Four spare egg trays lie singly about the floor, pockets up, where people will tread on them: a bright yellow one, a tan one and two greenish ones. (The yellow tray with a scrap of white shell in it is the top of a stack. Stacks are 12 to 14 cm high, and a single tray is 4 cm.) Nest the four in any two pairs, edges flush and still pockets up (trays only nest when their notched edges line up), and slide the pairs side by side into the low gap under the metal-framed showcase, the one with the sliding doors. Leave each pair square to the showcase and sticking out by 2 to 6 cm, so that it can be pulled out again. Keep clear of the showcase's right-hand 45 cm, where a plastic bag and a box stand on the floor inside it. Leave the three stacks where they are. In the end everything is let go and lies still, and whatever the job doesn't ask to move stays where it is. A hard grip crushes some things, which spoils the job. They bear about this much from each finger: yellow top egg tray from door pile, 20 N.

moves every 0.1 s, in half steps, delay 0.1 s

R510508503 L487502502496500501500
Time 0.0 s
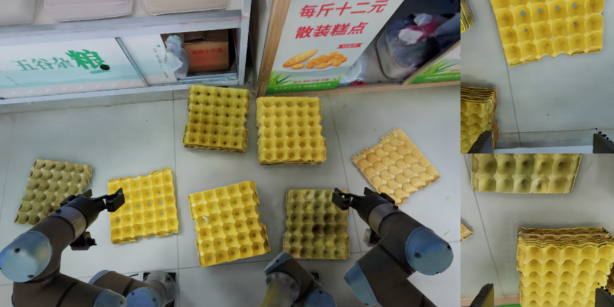C576 R590696272498588547400498500087 L407692269500587549400502498088

R522516506497502500500 L472506505493500500500
R551536515493504500500 L438512513483500500489
R570550521490504500500 L411518517476502500489
R595570530487506499491 L379522523466502500478
R608580533486506501491 L365526525463502500488
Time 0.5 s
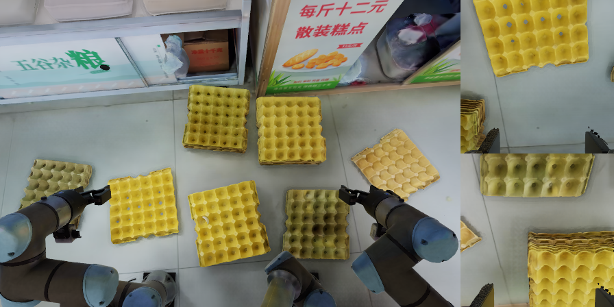C576 R602704276500590543400499502087 L392695272500593536400501498076

R617586536483508500487 L355528528460502499477
R616586535484506502495 L355528528460502499489
R615582536484506499491 L370524525464502501481
R616582535486506501495 L383522523468502501492
R617582536484508499491 L419516514478502501488
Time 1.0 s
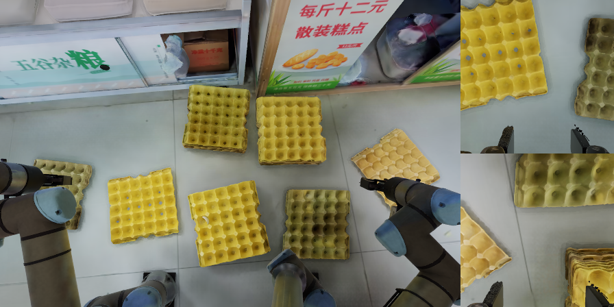C576 R628724284501595531400499507069 L361701278500600507400500499045

R617584536484508502495 L442510512486500501500
R617582536484508502491 L476504505493500500500
R617582536484506502495 L490502503
R617582536486506501491
R617584536486506501495
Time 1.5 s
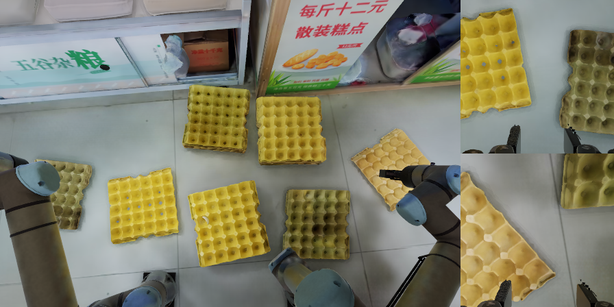C576 R652741292501598520401499513060 L354702279500600500400500500042

R616584535486508501491
R617584536484508502495
R617582536484508502491
R617582536484506502495
R604576531487506502493
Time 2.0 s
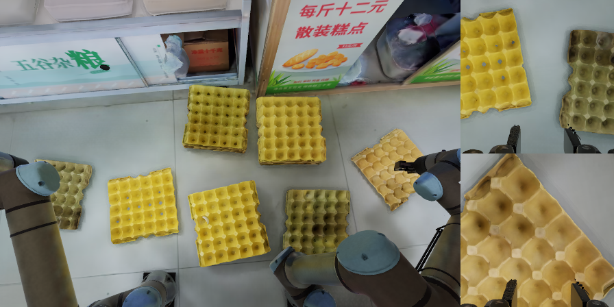C576 R678760300501600508402500518048 L354702279500600500400500500042

R591568528487506502500
R564546518491504501500
R544532513494502502500
R520514503
R508506501
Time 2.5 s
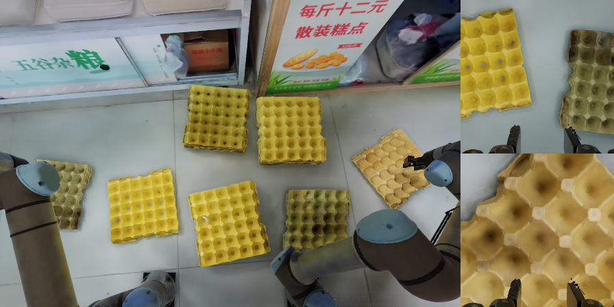C576 R694772305500600500402500521043 L354702279500600500400500500042

hold
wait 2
L490512500500496500500
L482524498500494500500
L459558498500484500500
L443582497500478500500
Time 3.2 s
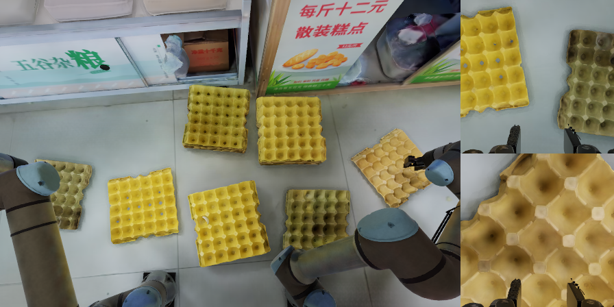C576 R695773305499600500402499521043 L352705279500600500400500497042

L422612494500470500500
L415622495500466500500
L409630494500464500500
L409628494500464500500
L408630492499466498500
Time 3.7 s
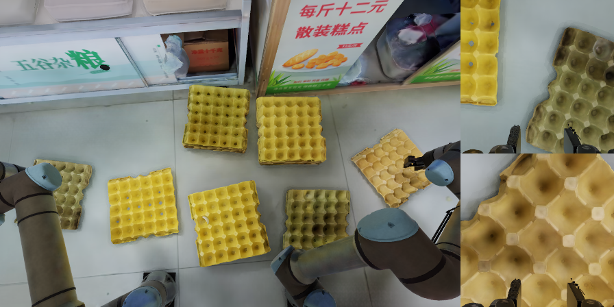C576 R695773305499600500402499521043 L334730278500600501404500473042

L408630492499464498500
L409630494499464498500
L409630494498464501500
L417620494498468501500
L425608492498472501500
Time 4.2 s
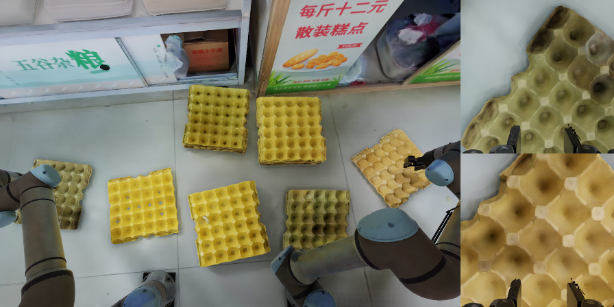C576 R695772305499600500402500521043 L311762277500600500416500445042

L447576494500480500500
L463554497500486500500
L483522500500494500500
L493510500
hold
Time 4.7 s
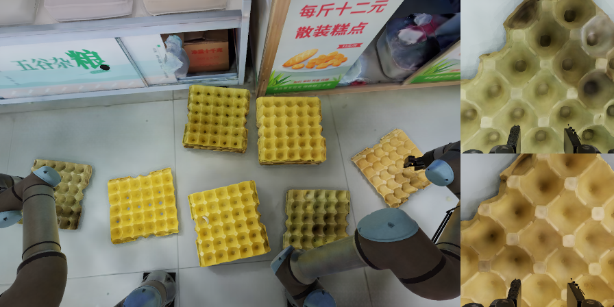C576 R695772305499600500402500521043 L304773276500600500422500437042

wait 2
L497510500
L497518500
L496536501
L497550500
L497560500
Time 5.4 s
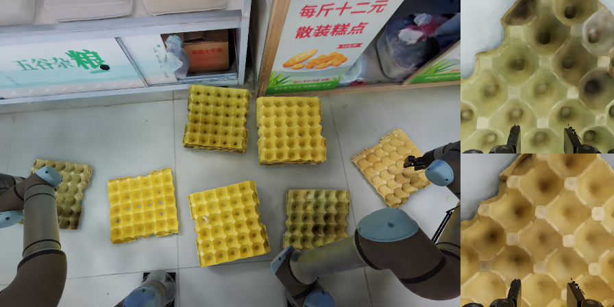C576 R695772305499600500402500521043 L303777276500600500422500437042

L497560500500498500500
L497548500
L499538498
L499524498500500500460
L502518499500500500460
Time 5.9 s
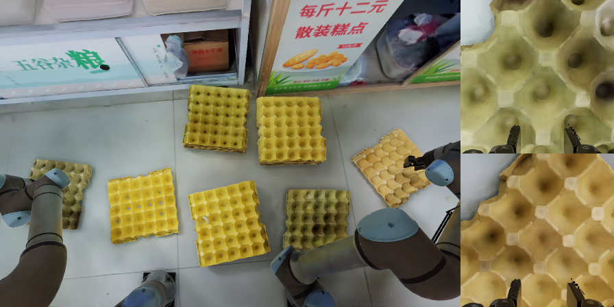C576 R695772305499600500402500521043 L302788276500600500423500437041

L500508500500500500460
L502504499499500498475
L500502500499500498486
L502502499500500500486
L500502500500500500487
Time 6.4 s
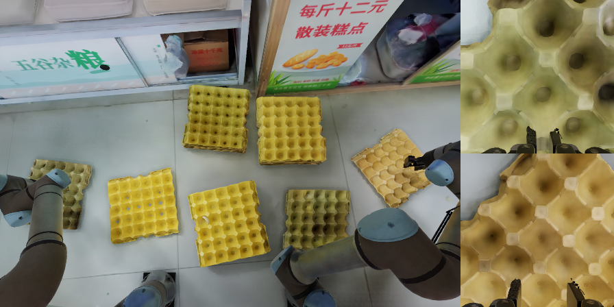C576 R695772305499600500402500521043 L302789276500600500423500437013

hold
hold
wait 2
L502494499
L502488499
L502468499
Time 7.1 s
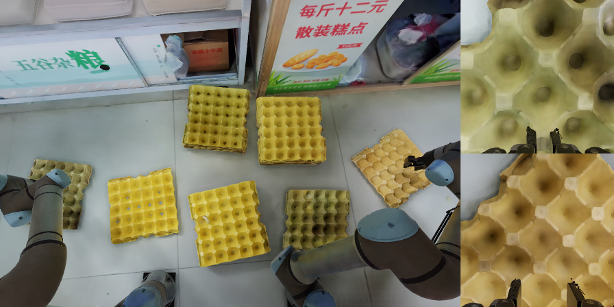C576 R695772305499600500402500521043 L303789276500600500423500437013

L498448501
L498436501
L498438501
L498452501
L498466501
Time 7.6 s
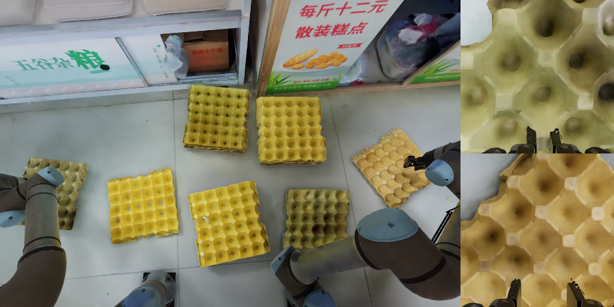C576 R695772305499600500402500521043 L303779276501600499423500437013

L498482501
L498490501
L498496501
L498496501
L498496501
L498496501
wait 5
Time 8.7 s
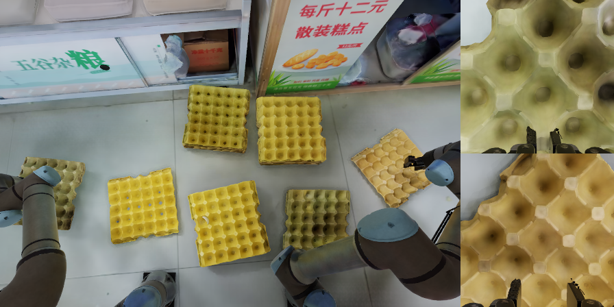C576 R695772305499600500402500521043 L303775276500600500422500437013

L513500498500504500490
L526500496500508500490
L561500488500520500490
L584502484500530500490
L614502477500542500490
L627502475500546500490
L637500475500550500490
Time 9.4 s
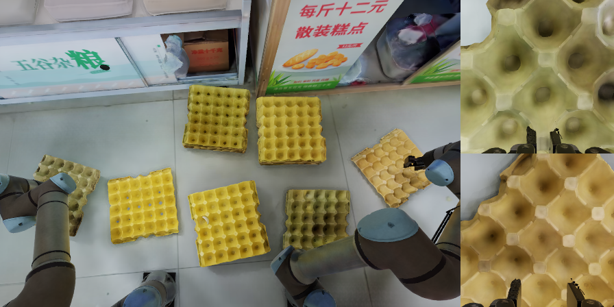C576 R695772305499600500402500521043 L319775273500600500411500454013

L637500475500550500490
L637500475500550500490
L636502473500550500490
L637502475500550500490
L637502475500550500490
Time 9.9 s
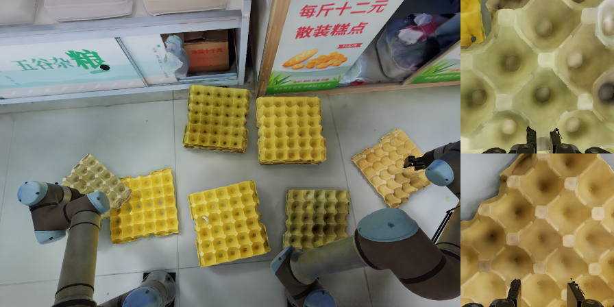C576 R695772305499600500402500521043 L350775267500600500400500492013

L637502475500550500490
L637502475500552500490
L638502477498552501490
L638502477497552500490
L622502478498546501490
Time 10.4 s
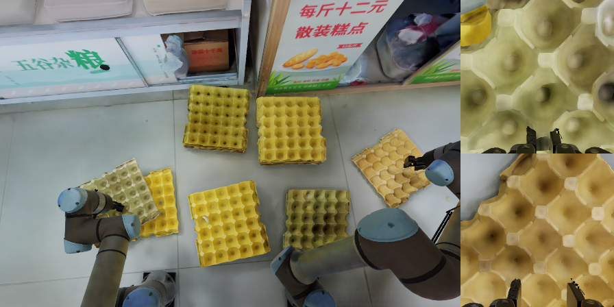C576 R695772305499600500402500521043 L385775261500600500407500536014

L608502479500542500490
L576502485500530500490
L552502490499520498490
L524502495497508500490
L510502497
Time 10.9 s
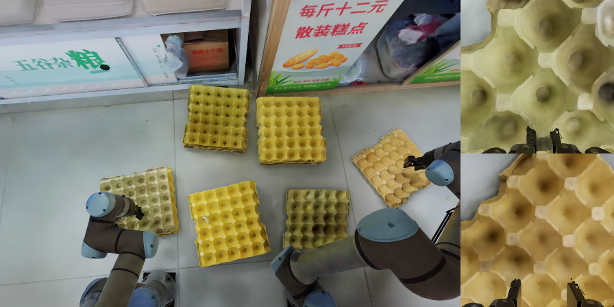C576 R695772305499600500402500521043 L402775259500600500417500556014

hold
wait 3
L500504497
L500508497
L500516497
L500522500
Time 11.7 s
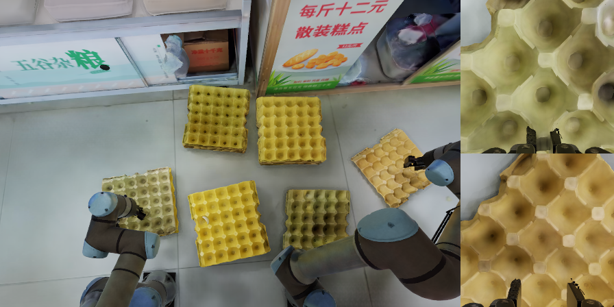C576 R695772305499600500402500521043 L402776259500600500417500556014

L500524497
L500524497
L500518497500500500528
L500514500500500500528
L500506500500500500528
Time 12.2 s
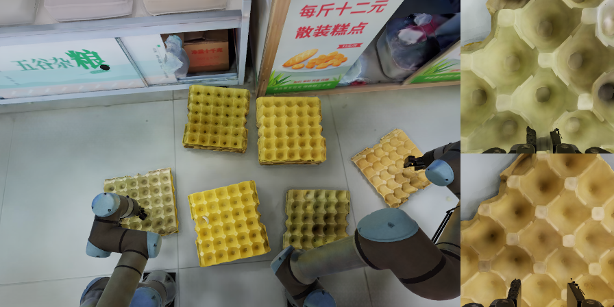C576 R695772305499600500402500521043 L402780259500600500417500556023

L500504497500500500519
L500502497500500500507
hold
hold
hold
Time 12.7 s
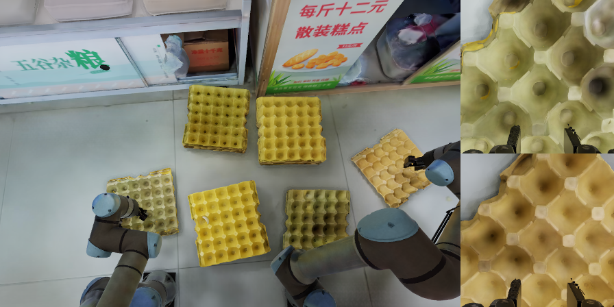C576 R695772305499600500402500521043 L402781258500600500417500556042

L500504500
L502508499
L500514497
L501520494
L499524496
L499524496
L499518496500500500460
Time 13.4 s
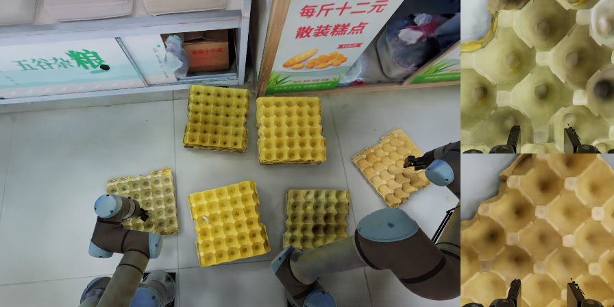C576 R695772305499600500402500521043 L402785258500600500417500556042

L499514496500500500460
L500506497500500500460
L500504500500500500475
L500500500500500500486
L500500500500500500486
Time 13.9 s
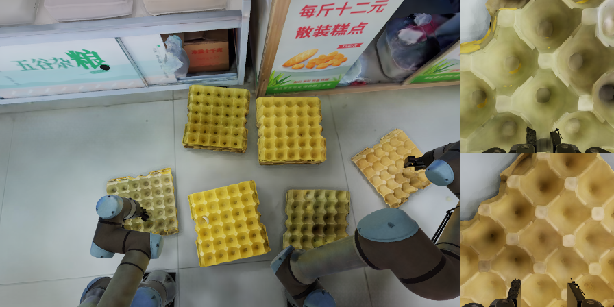C576 R695772305500600500402500521043 L402787257500600500417500556014

R500510500 L497498500500500500486
R502518499 L496496501
R499540496500502500500 L483492510500494500490
R498556494 L470488519500488500490
R498566494 L441490538500478500490
R499566496 L422494549500472500490
R499556496 L400498562500466500490
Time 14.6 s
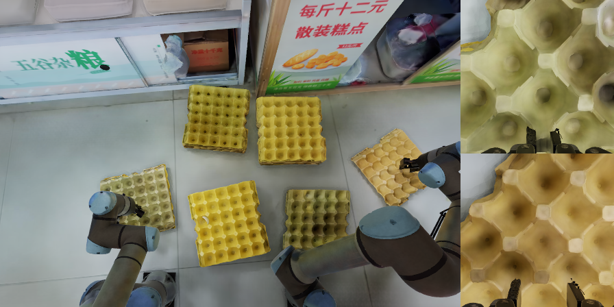C576 R695783304500600500402500522043 L393785263500600500411500546014

R498546497 L393498567500462500490
R499530498500502500460 L387500572500460500490
R499524498498502501460 L387500572500460500490
R499514498498500501460 L384500571500460500490
R499508498498500501475 L384500571500460500490
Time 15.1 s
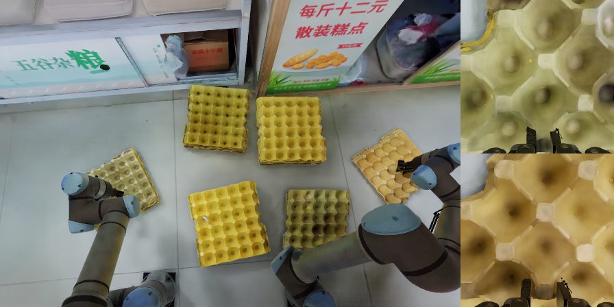C576 R695789304500600500403500523013 L367785279500600500402500517014

R497504500500500500487 L384500571500460500490
R497504500500500500487 L387502572500460500490
R497504500500500500487 L387502572500460500490
L387502572500460500490
L384500571500462500490
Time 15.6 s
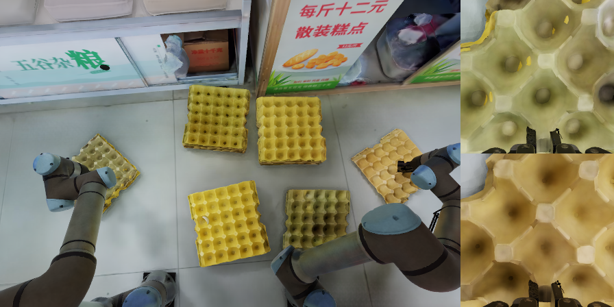C576 R695789304500600500403500523013 L344785294500600500401500489014

L384500571499462498490
L385500573499462498490
L387502572500460500490
L387502572500460500490
L385502570500462500490
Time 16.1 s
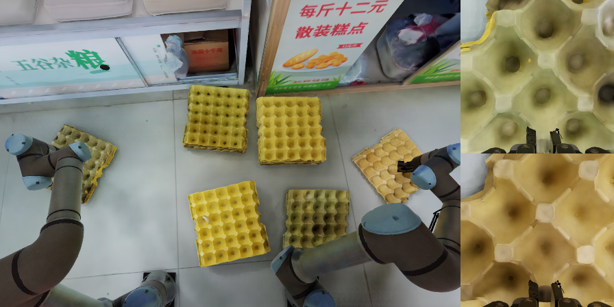C576 R695789304500600500403500523013 L318785311500600500409500459014

L387502572500462500490
L387502572500462500490
L390502569500462500490
L390502567500464500490
L409502555500470500490
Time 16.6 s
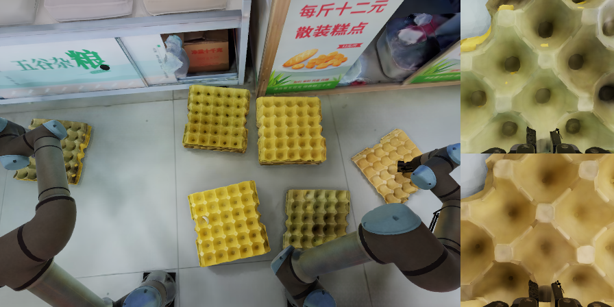C576 R695789304500600500403500523013 L289785329500600500427500432014

L422502546500476500490
L453502527499484498490
L468502518499490498490
L489502505
L494502502
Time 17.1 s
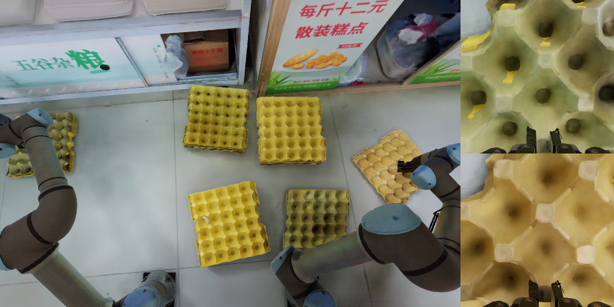C576 R695789304500600500403500523013 L278785336500600500436500423014

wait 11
R497496500
R497488500
R497468500 L500498500500500500514
R501450502 L500496500
R501440502 L500492500500500500520
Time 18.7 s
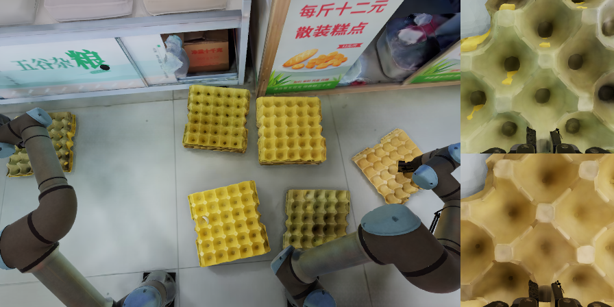C576 R695786304500600500403500523013 L278785335501600500436500423017

R501440502 L501486502501500502512
R501452502 L499478491504506505517
R501466502 L499470481505510506511
R501484502 L498470452512524513519
R501492502 L496472429517534517509
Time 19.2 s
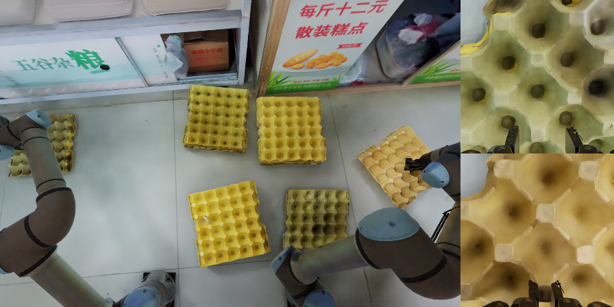C576 R695776304500600500403500523013 L278782333498600502433500426044

L497484396528550522520
L495490387532558524512
L499500375537562520523
L497498376538562519512
L498498388537556513519
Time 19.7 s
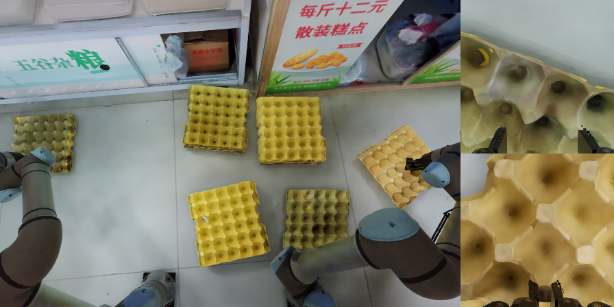C576 R695776304500600500403500523013 L277780306489594531407501464076

L500496404533550511508
L500496436524534505510
L499496454515524504500
L499496481506510501500
L497496492
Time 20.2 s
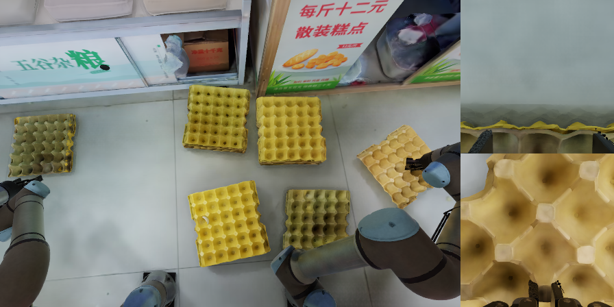C576 R695776304500600500403500523013 L277780291495587549401500489087

hold
L500496503
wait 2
L500506503
L500514503
R496490498 L498536501
R495482496 L500552500
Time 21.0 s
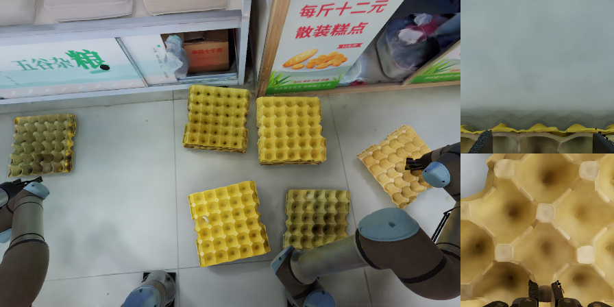C576 R695775304500600500403500523013 L277782291495587549400500490087

R483458490 L501564504
R474442484 L500564507
R451420473 L499552516
R437412467500498500490 L498540524
R409414459500494500490 L495520541
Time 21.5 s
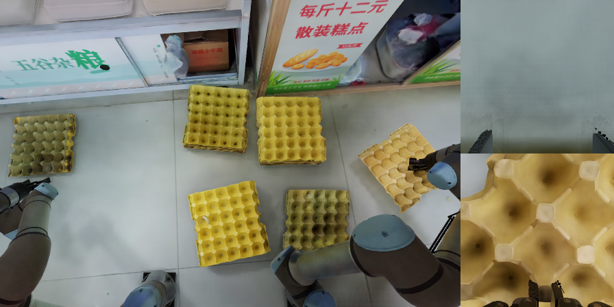C576 R687761300500600500403500523013 L277795293495587549400500490087

R394420456500490500490 L495512551
R372440452498488501490 L491504570
R363450451498486501490 L492504585
R351468454500484500490 L489502601
R350476455500482500490 L490502606
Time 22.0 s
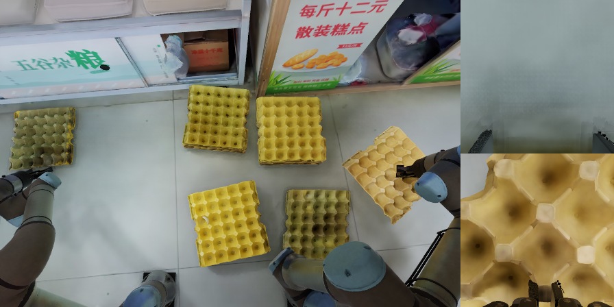C576 R662747290500600500401500514013 L276796307495587549400500490087

R344488462500482500490 L489502611
R344490465500480500490 L491502610
R340494470500480500490 L489502611
R341496471500478500490 L488502610
R341500474498478501490 L489502611
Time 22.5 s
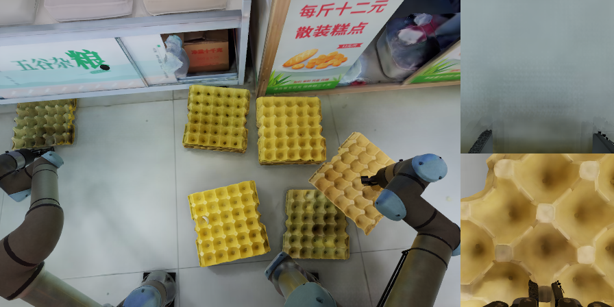C576 R627743282500600500400500499013 L273796332495587549400500490087

R340500477498478501490 L491502610
R340500480498478501490 L491502610
R340500483500476500490 L489504611
R341502484500474500490 L488504607
R339502485500474500490 L490504603
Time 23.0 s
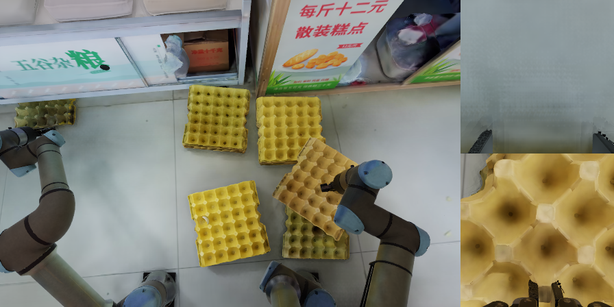C576 R586743278500600500402500478013 L270796360495587549400500490087

R339502485498476501490 L493502586
R339502485500476500490 L495502575
R340504487500476500490 L496504552
R341502491500476500490 L498504541
R341504491497476500490 L498504524
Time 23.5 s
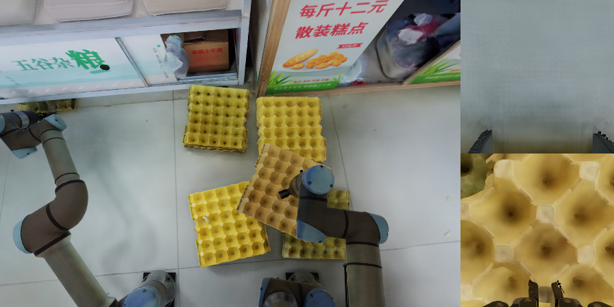C576 R553743275500600501408500462013 L269796375495587549400500490087

R339502493500476500490 L498502518
R339504493500476500490 L500504507
R340502494500476500490 L501504502
R340502494499478498490
R339502493500478500490 L498496501
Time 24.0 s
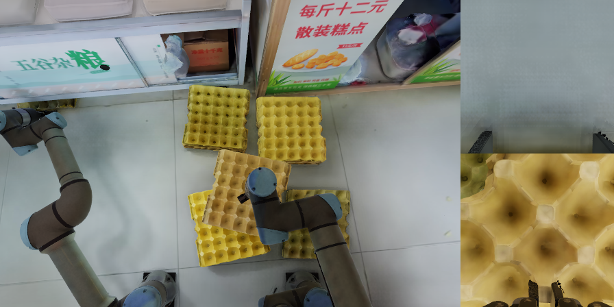C576 R513742273500600500418500443013 L269797377495587549400500490087

R339504493500480500490 L500490493
R340504494498480501490 L501486484
R339504495499480498490 L505474459
R340504494499482498490 L508458443
R339504493500482500490 L517438414502506499500
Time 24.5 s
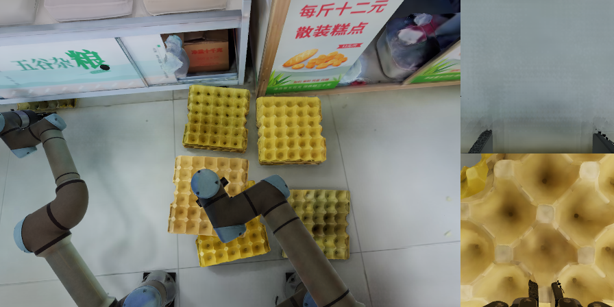C576 R480742272500600500427500432013 L269794373495587549401500490087

R340504494500484500490 L521426399503512498500
R338504494500486500490 L530412385504522495500
R338506494499488498490 L538410382504528492500
R340510494499492498490 L547408380503534490500
R340512494499494498490 L548410379503538490500
